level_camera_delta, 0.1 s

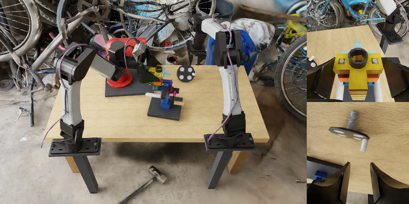R 219 870 1041, -10 98 20, 99 8 10, 38. L 28 756 838, 98 -4 -20, -20 0 -98, 86. Camera 1402, 0 75 66, 100 0 0

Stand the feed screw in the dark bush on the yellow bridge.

R506517497500508491501 L500500500500500500501
